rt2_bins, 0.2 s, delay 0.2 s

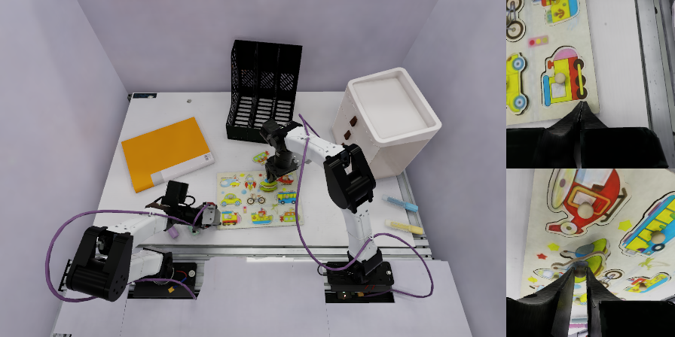R 323 -44 42, 0 1 -100, -90 -44 0, 12. L 162 142 25, 4 -85 -52, -99 4 -14, 0. Camera -169 9 957, 51 2 -86, 0 -100 -2

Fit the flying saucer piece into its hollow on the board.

0 128 128 128 128 128 128 255 128 128 128 128 128 128 255
